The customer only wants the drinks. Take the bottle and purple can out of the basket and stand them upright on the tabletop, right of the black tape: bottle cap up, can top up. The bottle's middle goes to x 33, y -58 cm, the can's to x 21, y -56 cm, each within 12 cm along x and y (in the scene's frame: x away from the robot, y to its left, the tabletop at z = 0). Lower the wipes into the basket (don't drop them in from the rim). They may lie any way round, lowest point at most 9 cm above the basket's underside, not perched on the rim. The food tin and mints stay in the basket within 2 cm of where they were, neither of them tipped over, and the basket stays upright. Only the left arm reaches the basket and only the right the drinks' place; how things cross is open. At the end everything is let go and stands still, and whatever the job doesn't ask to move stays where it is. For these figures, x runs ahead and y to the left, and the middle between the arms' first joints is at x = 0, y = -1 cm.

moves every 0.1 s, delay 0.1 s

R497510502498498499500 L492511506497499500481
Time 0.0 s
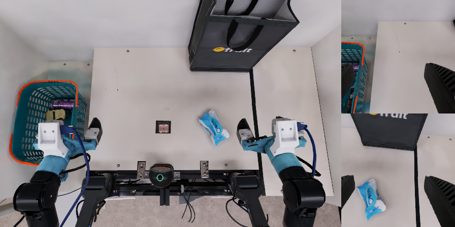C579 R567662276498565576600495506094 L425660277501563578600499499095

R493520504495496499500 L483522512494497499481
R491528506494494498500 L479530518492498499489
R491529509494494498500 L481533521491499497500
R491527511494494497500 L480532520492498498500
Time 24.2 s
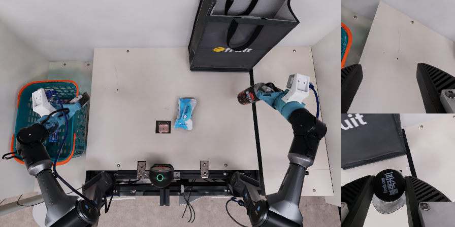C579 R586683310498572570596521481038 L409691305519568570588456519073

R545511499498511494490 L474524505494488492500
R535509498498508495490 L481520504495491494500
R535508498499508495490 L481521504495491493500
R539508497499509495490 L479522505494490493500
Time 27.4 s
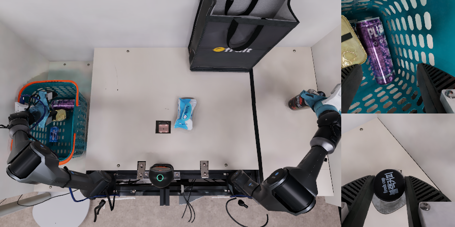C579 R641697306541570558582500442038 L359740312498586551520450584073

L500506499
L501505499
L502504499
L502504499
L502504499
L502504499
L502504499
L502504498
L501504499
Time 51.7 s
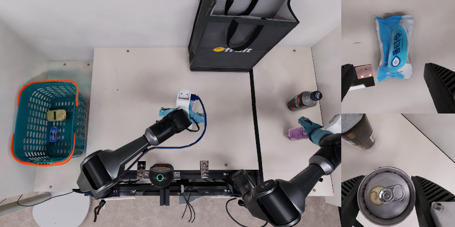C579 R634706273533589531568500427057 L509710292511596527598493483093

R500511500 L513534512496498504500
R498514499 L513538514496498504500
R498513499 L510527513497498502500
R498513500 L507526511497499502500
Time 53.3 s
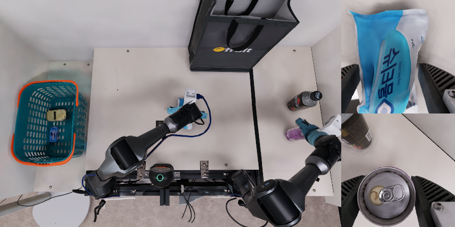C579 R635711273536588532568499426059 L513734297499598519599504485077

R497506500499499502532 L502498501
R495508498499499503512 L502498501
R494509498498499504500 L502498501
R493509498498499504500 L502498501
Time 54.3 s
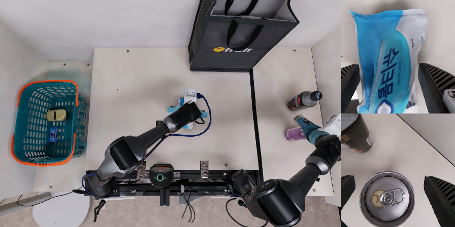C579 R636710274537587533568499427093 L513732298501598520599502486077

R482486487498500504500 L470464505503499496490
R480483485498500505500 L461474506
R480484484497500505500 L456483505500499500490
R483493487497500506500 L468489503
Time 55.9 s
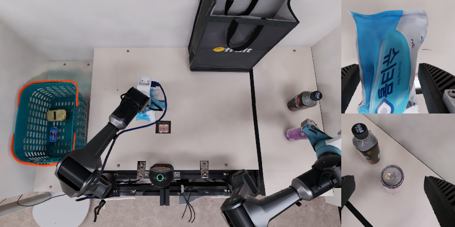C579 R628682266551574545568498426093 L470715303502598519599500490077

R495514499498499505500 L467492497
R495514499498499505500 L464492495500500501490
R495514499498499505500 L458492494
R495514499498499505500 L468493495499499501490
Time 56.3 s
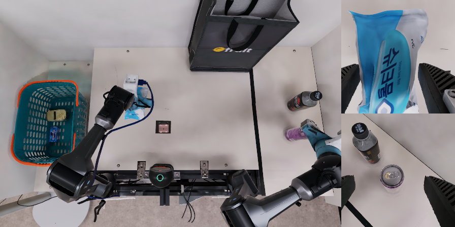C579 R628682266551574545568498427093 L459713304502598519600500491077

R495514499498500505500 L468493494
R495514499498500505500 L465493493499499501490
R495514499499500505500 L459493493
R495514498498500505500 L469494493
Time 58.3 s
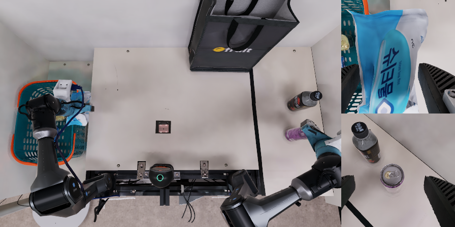C579 R628682266550574545568498427093 L401709297497598520600503499077

R495511499498499504500 L474501489500500499490
R495511499498499504500 L471503489499499499490
R495511499498499504500 L464505487
R495511499498499504500 L474503491
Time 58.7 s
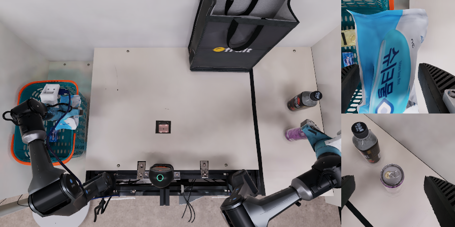C579 R628682266550574545568498427093 L390710293497598520600503501077

R495511499498499504500 L475505490
R496510500498500504500 L473508489500501498490
R497507500499500503500 L466511487500500498490
R499505500 L475507492
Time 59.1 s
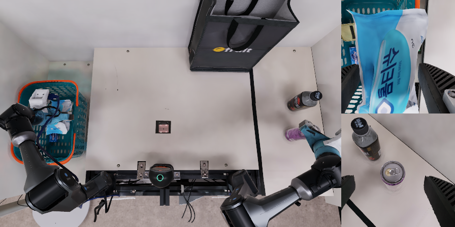C579 R627684266549575544568499427093 L380713289498598518600501501077

R500504500 L477511492500500499490
R500503500 L477516490500501498490
R500503500 L473522487499501498490
R500503500 L480516490
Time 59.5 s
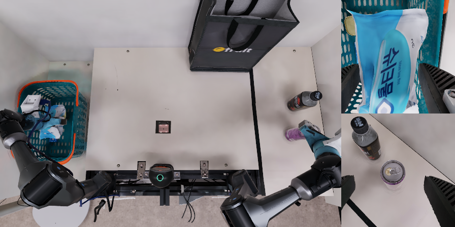C579 R627684266548576544568499427093 L371718285500599517600499501077

R499503500 L486520489499501498490
R499503500 L491525487499501497490
R500503500 L493531484498502497490
R500503500 L496527486498501497490
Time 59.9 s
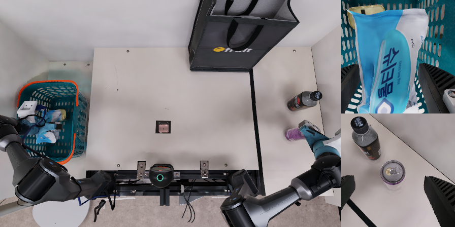C579 R627684266548576544568499427093 L365725281502599515600498500077

R500503500 L500523489499501497490
R499503500 L503519491
R499503500 L505517492499501498490
R499503500 L506515493
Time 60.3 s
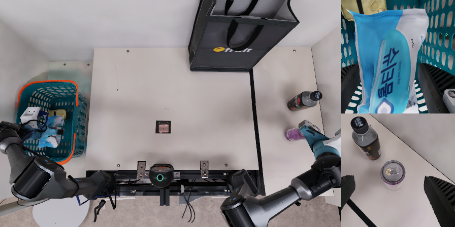C579 R627684266548576544568499427093 L364733277504599513600496499077

R500503500 L505512494
R500503500 L505511494499500498490
R500503500 L505510495
R499503501 L505510495
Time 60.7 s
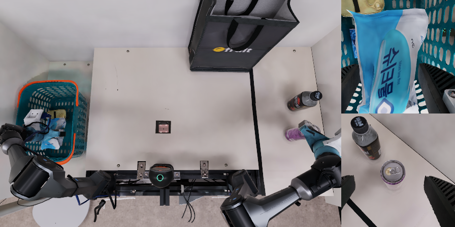C579 R627684266548576544568499427093 L364737275504599512600496499077

R499503501 L505509495
R500503501 L505508496
R500502500 L505505497
R500502500 L505503498
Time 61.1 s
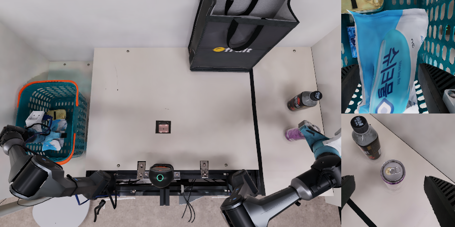C579 R627684265548576544568499427093 L364739274505599512600496498077

R500502500 L505501498
R500502500 L506501499
R500502500 L506501499
R500502500 L506501499
L505501498
L505501498
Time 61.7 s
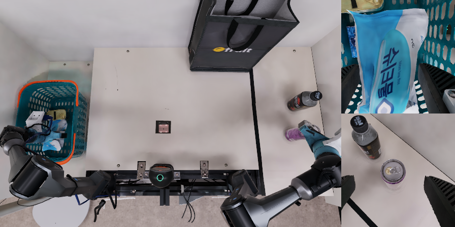C579 R627685265548576544568499427093 L364739274505599512600495498077

L505501499
L504500499
L503500499
L503500499
L503500499
L503500499
L503500500
L503500500
L502500500
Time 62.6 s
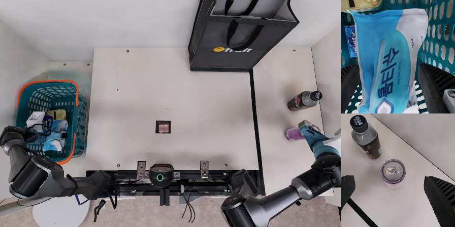C579 R627685266548576544568500427093 L365740274506599512600494499077

L502500499
L502500499
L502500499
hold
L502499500
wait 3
L499513499
L497528497
L495540496
L494546495
L495538497501500501490
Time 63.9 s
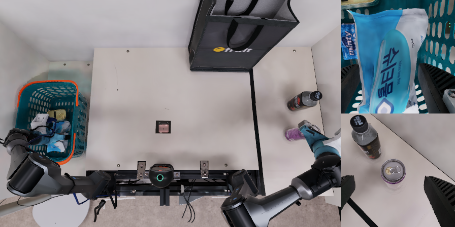C579 R627685266548576544568500427093 L365748273506599512600494499077

L496537498
L496539498501500502490
L497539499
L499536499
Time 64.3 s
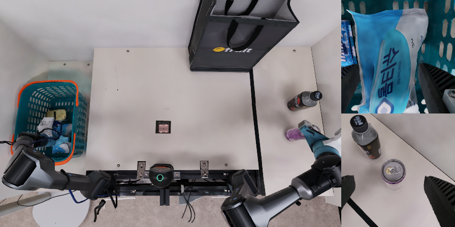C579 R627685266548576544568500427093 L364761272505599513600495499077

L499528500
L499522500
L500513499
L501507499
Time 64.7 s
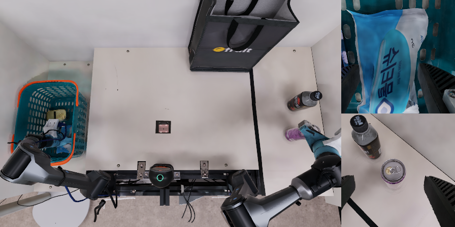C579 R627685266548576544568500427093 L364769272505599514600495499077

L501504498499500500514
L501504498499500500513
L502504498499500500511
L502504498
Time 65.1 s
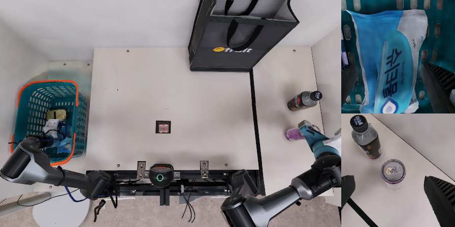C579 R627685266548576544568500427093 L363770272504599514600496499088

L502504497
L503504497
L503504497
L503493497
L503482497
L502464497
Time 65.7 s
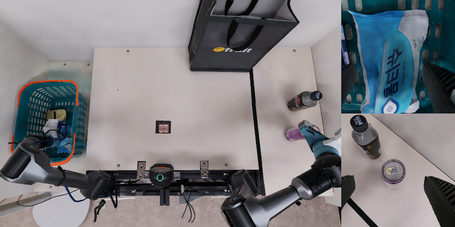C579 R627685266548576544568500427093 L363769272503599514600497500089

L502452497
L501441501502501499500
L498435505506500500500
L498431508510499500500
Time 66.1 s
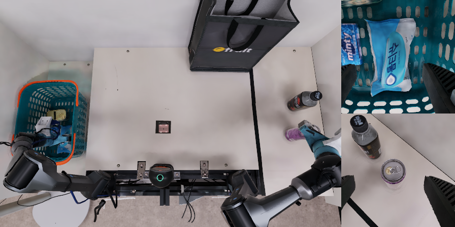C579 R627685266548576544568500427093 L363753273503599517600497499089

L498430509511499500500
L500429511512499500500
L500429511513500501500
L501430510513500501500
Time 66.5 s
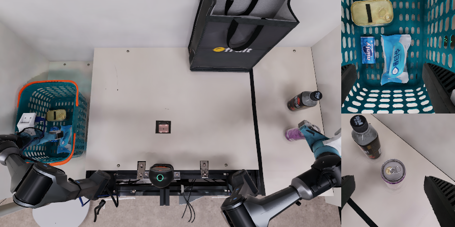C579 R627685266548576544568500427093 L361730276500596529600499502089

L501432510513500501500
L502455506508500500500
L503477503504500500500
L503494501
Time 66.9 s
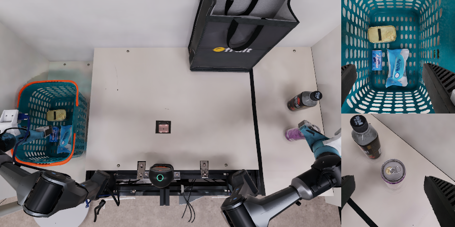C579 R627685266548576544568500427093 L361710279498591541600501502089

hold
hold
hold
hold
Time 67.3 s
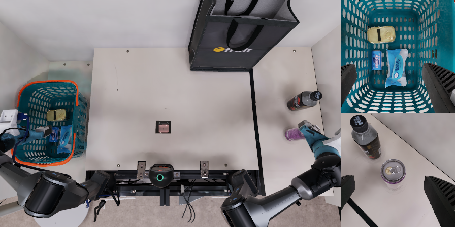C579 R627685266548576544568500427093 L361710279498591541600501502089

hold
hold
hold
hold
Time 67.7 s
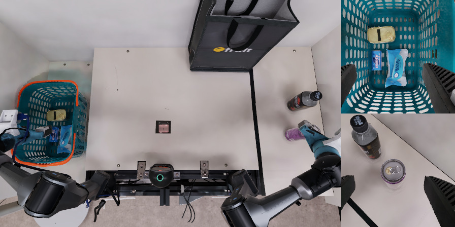C579 R627685266548576544568500427093 L361710279498591541600501502089

hold
hold
hold
hold
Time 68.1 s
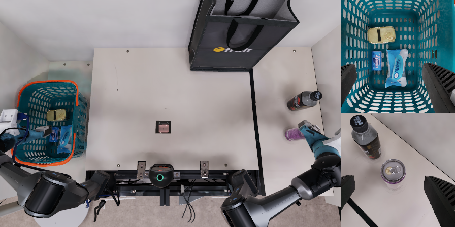C579 R627685266548576544568500427093 L361710279498591541600501502089

done
